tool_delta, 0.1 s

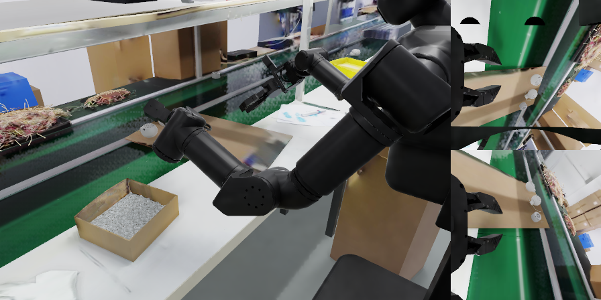R 84 541 1307, -75 65 6, 43 42 80, 55. L -163 515 973, -22 66 72, 53 -53 66, 55. Camera 610, 0 49 87, 100 0 0

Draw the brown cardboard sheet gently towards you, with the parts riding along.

R516491531501499504499 L484514536505516493499
